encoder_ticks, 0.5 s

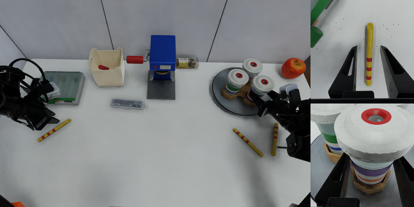R joints -17 120 -34 -71 40 -11, 455 -351 77, 89 41 -21, 42 -91 1, 52. L joints 11 107 -75 45 -18 56, 336 348 61, 24 -25 -94, -72 -69 0, 31. Camera 56 0 656, 50 2 -86, 3 -100 0
1859,3418,1659,1241,2504,1925,52,2170,3270,1193,2560,1849,2690,31

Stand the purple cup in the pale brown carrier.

1861,3450,1674,1203,2502,1926,12,2170,3270,1193,2560,1849,2690,32
